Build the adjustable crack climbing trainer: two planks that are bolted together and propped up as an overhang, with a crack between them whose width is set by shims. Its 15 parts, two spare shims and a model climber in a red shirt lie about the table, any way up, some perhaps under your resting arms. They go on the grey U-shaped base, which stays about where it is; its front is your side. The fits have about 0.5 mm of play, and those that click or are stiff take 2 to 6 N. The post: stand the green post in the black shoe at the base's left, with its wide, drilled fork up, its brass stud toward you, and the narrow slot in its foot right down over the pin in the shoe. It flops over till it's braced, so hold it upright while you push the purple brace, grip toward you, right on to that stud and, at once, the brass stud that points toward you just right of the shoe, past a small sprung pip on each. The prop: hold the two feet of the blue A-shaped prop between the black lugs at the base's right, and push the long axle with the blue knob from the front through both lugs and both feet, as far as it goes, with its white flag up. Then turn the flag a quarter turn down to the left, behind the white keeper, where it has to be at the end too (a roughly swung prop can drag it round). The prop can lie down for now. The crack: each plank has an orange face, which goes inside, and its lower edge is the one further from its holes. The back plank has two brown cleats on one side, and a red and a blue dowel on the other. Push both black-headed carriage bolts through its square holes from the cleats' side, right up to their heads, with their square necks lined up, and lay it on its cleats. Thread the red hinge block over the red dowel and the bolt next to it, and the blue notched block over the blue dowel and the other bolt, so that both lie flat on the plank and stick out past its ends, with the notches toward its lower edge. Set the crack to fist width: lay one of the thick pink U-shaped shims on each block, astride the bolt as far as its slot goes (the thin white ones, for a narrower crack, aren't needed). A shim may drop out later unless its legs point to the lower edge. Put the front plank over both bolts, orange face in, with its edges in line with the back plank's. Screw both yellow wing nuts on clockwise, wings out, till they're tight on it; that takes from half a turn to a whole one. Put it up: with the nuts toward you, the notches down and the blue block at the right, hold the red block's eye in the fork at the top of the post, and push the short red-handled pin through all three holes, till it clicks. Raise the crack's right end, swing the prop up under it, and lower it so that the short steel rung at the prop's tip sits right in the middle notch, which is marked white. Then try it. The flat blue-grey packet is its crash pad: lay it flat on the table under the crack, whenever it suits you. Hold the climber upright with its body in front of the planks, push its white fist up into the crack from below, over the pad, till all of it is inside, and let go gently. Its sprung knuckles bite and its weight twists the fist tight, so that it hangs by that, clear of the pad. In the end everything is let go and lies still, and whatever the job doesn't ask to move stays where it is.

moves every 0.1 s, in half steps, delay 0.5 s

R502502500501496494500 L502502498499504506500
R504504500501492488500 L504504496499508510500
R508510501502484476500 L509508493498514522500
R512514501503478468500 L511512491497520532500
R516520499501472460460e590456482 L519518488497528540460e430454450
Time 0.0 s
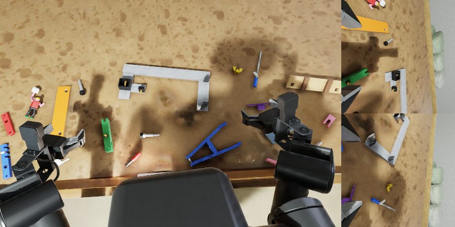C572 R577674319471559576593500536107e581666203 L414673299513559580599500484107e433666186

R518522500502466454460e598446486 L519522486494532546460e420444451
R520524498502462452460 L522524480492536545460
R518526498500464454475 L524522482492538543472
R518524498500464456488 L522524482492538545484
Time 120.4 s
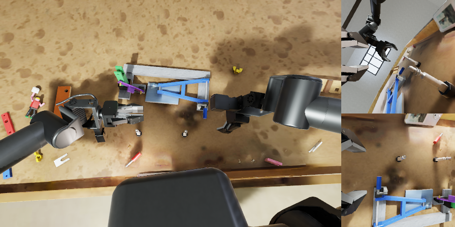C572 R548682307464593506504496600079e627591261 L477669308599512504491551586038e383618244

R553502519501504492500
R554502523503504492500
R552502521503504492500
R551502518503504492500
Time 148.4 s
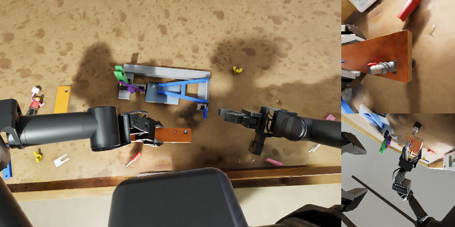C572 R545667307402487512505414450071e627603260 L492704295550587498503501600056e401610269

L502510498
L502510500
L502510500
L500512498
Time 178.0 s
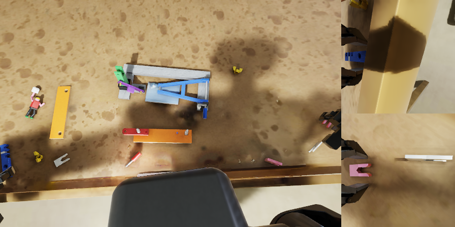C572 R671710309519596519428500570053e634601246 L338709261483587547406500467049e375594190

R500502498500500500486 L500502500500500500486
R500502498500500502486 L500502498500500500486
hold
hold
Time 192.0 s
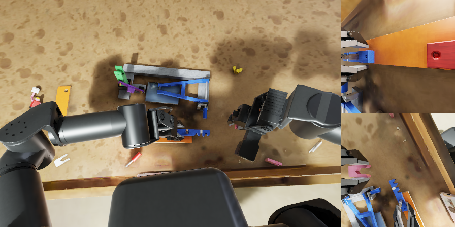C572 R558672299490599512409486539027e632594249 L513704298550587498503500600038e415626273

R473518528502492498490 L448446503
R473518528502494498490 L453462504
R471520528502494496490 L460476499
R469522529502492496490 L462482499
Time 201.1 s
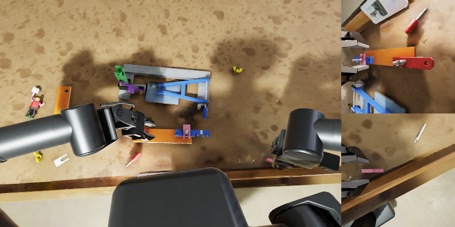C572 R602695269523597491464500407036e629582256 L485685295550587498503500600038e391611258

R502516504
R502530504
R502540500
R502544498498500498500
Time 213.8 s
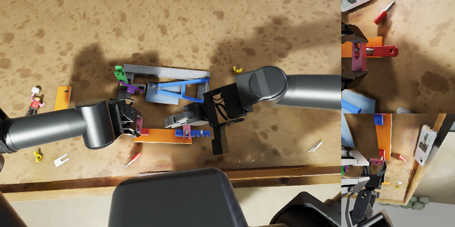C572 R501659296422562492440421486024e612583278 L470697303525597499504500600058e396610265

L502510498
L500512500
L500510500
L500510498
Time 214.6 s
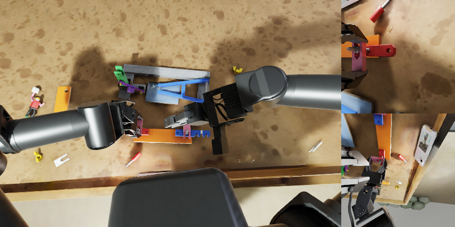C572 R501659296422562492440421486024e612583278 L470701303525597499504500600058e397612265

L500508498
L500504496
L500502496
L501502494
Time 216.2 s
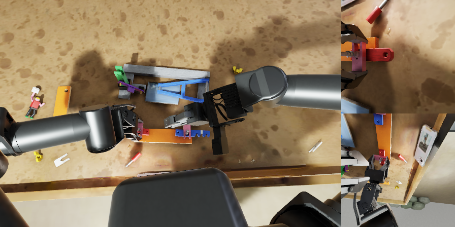C572 R501659296422562492440421486024e612583278 L470704301525597499504499600058e397613264

L500500498502500500510
L500500498500500500507
L498502500
hold
hold
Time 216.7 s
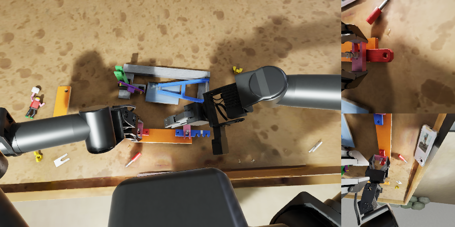C572 R501659296422562492440421486024e612583278 L470704300525597500504499600058e396613264

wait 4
L498486502
L496472502
L494450503
L490438503
L477442508502492500500
L465450509500486502500
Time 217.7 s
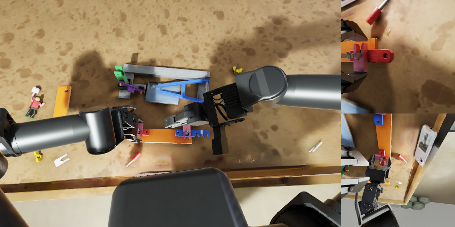C572 R501659296422562492440421486024e612583278 L470704300525597500504499600066e396613263

L443456513500474504513
L424458517500464504513
L402468522500452504509
L386474522499444506500
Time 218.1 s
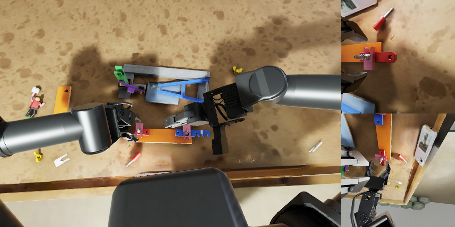C572 R501659296422562492440421486024e612583278 L468695299525597499503500600066e394609262

L382490522499440506500
L385500524502440504500
L386516520500440502500
L388524518500440502500
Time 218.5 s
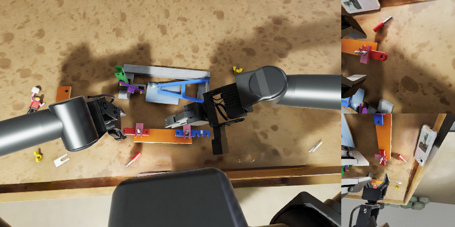C572 R501659296422562492440421486024e612583278 L455687302522598503482501598078e388605256

L388532516502440502500e485502467
L390536517502440500500e487502469
L388536518502440498500
L390536519504440498500
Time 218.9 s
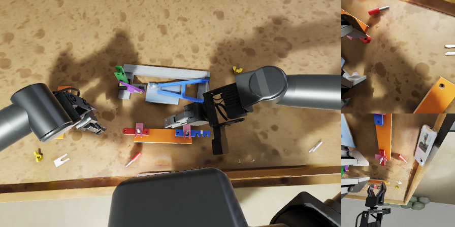C572 R501659296422562492440421486024e612583278 L429686307515598512438499579079e381606245

L400532515504444498500
L409526512504450496500
L425518512506460497500
L437512509504468498500
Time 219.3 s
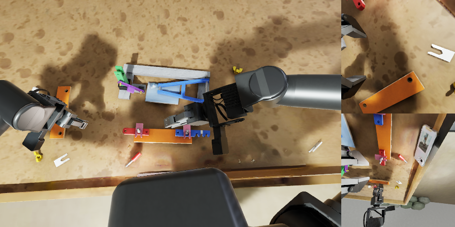C572 R501659296422562492440421486024e612583278 L407692311508598519411499545079e379607239

L459506505502480498500
L473502506502486498500
L490500503502494498500
hold
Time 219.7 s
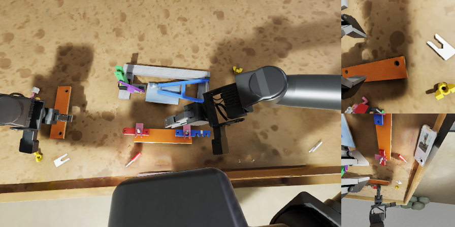C572 R501659296422562492440421486024e612583278 L388697314502597525401499511079e378609235

hold
hold
hold
hold
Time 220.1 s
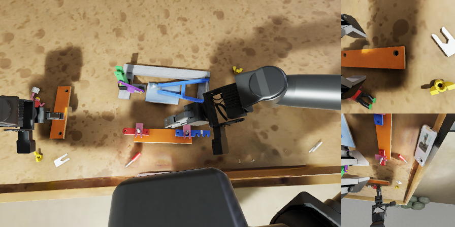C572 R501659296422562492440421486024e612583278 L382698315500597526400500500079e377609234

hold
L499516506
L499530510500498502500
L501542508
L501546508
L501542506
L502536502
L502530502
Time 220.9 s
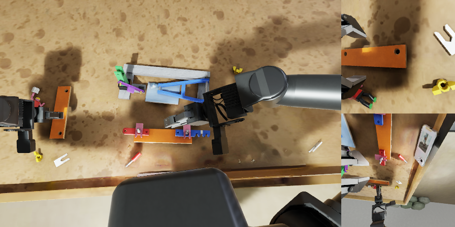C572 R501659296422562492440421486024e612583278 L382701316500596527400500499079e378610235

L502526500
L502516500
L500508498
L500502498498498500462
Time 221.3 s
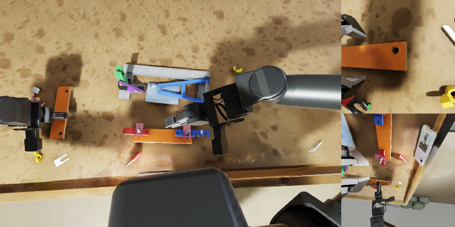C572 R501659296422562492440421486024e612583278 L381708318499596527400500499079e379613238

L502502498498498500462
L502502498500500500473
L500502500500500500486
L500502500500500500486
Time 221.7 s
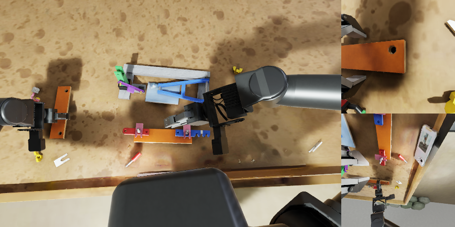C572 R501659296422562492440421486024e612583278 L382711318499596526400500499079e380615239

L500502498500500500486
hold
hold
hold
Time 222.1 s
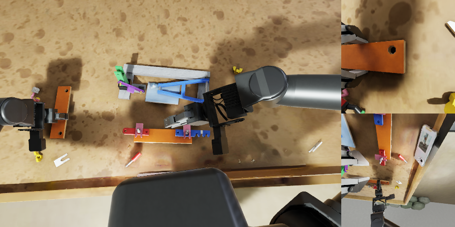C572 R501659296422562492440421486024e612583278 L382712318499597526400500498056e380615239

hold
R499500506497498506500
R499502512497496512500
R498508526492492521540
R495510534487488531540
R496516544485486535540
R494518544485486537524
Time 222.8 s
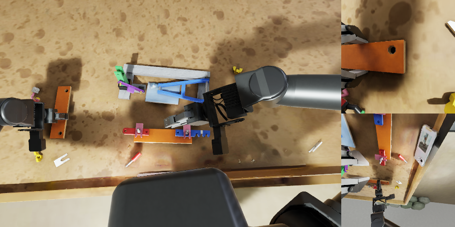C572 R501659296421561491441421486024e612583279 L382712318500596526400500498056e380615239

R494518546485486537512
R494520542485486537500
R493518538485488531500
R491518531488490527500
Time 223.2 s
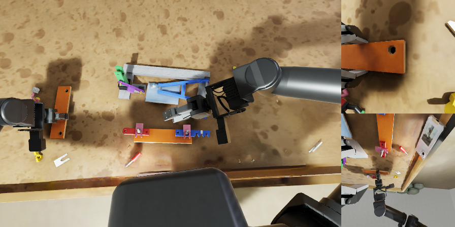C572 R500659302412543482458410487061e608588283 L382712318500596526400500498056e380615239

R492512523492492519500
R495512514493496511500
R495504506495498506500
R496504500
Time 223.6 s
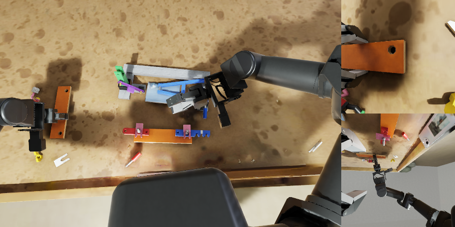C572 R499660311406515469487401494079e596598291 L382712318500596526400500498056e380615239

L500486500
L500472500
L510462501499502494490
L520462502499502488490
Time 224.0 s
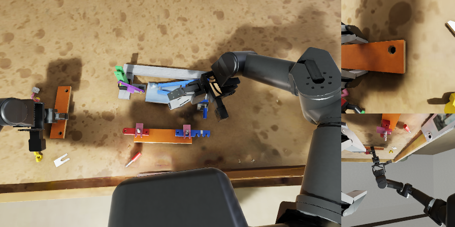C572 R499662315407500464500400500079e586605294 L382712318500596526400500498056e380615239

L540460499498504478490
L556456497496506472490
L566452498497506468490
L573450496497506468490
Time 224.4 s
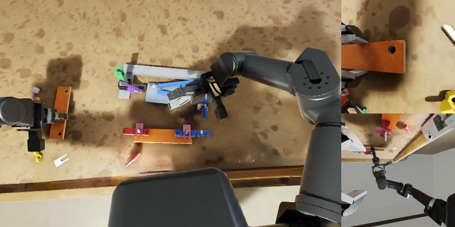C572 R499662315407500464500400500079e585606295 L383708317501597525400502499056e380614239

L571454494497506470490
L571456494497506470490
L565462496496506474490
L562464497498506476490
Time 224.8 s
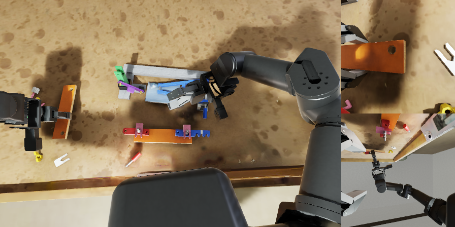C572 R498662315407500464500400500079e585606295 L393702316519596522402519502056e379611239

L558468497498504478490
L553472495498504480490
L551474494498506482490
L551474494496506482490
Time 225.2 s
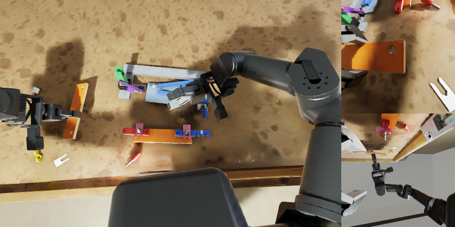C572 R498662315407500464500400500079e585606295 L409693314543589517410542505056e379610239

L551474496496504482490
L546476498498504482490
L545478496497504484490
L545480494497504484490
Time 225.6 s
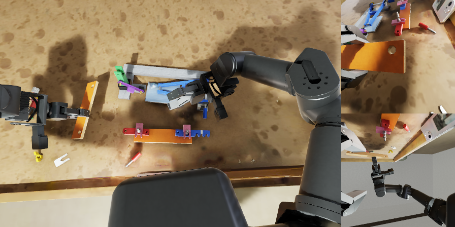C572 R498662315407500464500400500079e585606295 L419688313555582514416554506056e380610240

L545478494497504484490
L549478494498504482490
L551478494498504482490
L551478494498504482490
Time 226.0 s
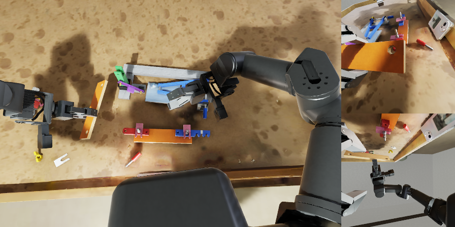C572 R498662315407500464500400500079e585606295 L429683312565575510424565507056e381611242

L549478496498504482490
L547478496498504482490
L551478494496506482490
L555478495496506480490
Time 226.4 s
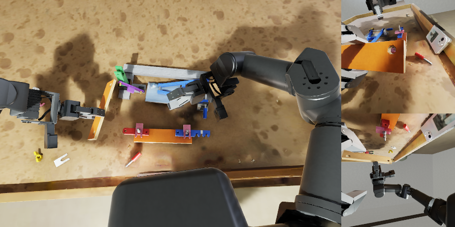C572 R498662315407500464500400500079e585606295 L438679310574567507433574507056e381612243

L559476493496506478490
L561476493496506476490
L567474492496506474490
L569476492494506473490
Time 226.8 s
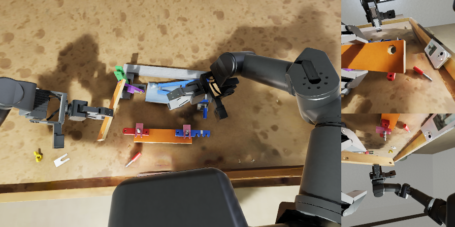C572 R498662315407500464500400500079e585606295 L449675309583555503445583507056e383615245

L569476492494506473490
L569476492494506471490
L567478492494508471490
L563482491494508471490
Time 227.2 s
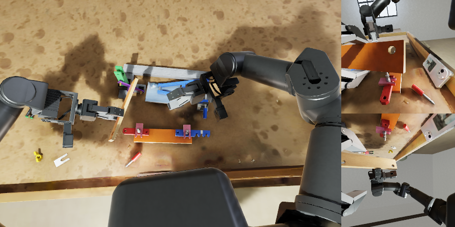C572 R498662315407500464500400500079e585606295 L462670307592540498460592506056e386618248

L557484493494508473490
L553488495494506475490
L538490497496504482490
L524494498497504486490
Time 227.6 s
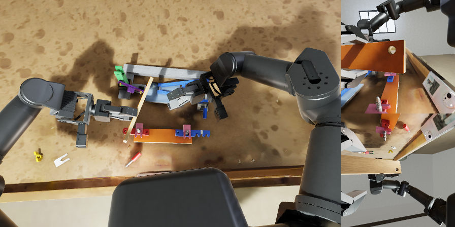C572 R498662315407500464500400500079e585606295 L474666305597523492477597504056e390623251

L512496501499502492490
L506496501
L500496502
L500496502
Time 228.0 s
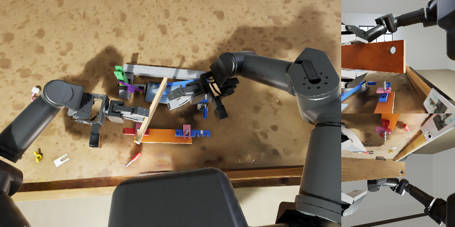C572 R498662315407500464500400500079e585606295 L485663303599505487495600501056e396628255

L500496502
L500496502
L500496502
L500496502
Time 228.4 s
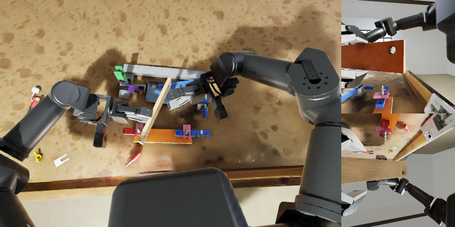C572 R498662315407500464500400500079e585606295 L487663303599500486500600500056e398630256

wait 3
R484502495
R469502487502502498500
R461502483
R463500483
R465500487
R467500485
R483500492
R494500495
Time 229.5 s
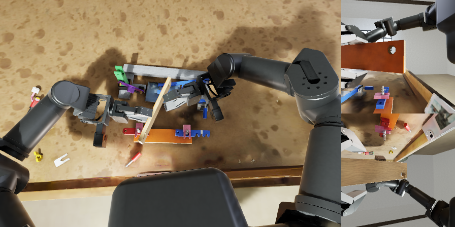C572 R493663313406501465499400499079e584606295 L487663303599500486500600500056e398630257

R500500500500500500462
R500500500500500500462
R500500500500500500472
R500500500500502500486
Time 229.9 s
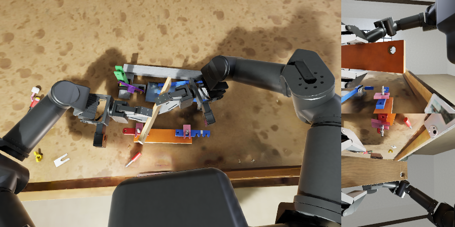C572 R488663311406501465499400499079e583607295 L487663303599500486500600500056e398630257

R500500500500502500486
R500502502500500500485
hold
hold
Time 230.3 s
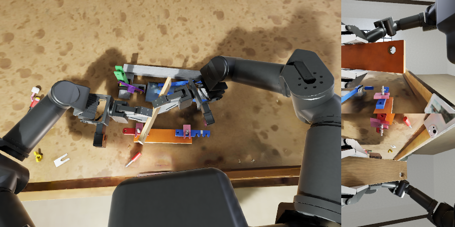C572 R488663311407501464499400499056e583607295 L487663303599500486500600500056e398630257

hold
hold
L500500500500500500516
L500500500500500500516
